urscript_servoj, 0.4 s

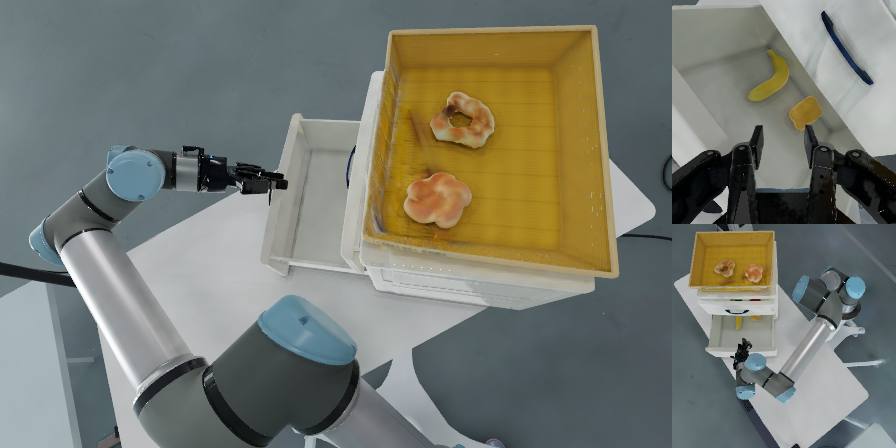R joints 136 -140 -43 -132 47 103, 676 255 213, 13 -83 -54, -66 -48 58, 42. Camera 349 -4 890, 31 18 -93, 5 -98 -17
servoj([2.3759, -2.4364, -0.7481, -2.2973, 0.8262, 1.7898])
rq_move(135)

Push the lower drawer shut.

servoj([2.4986, -2.5527, -0.7759, -2.1742, 0.6526, 1.2616])
rq_move(174)
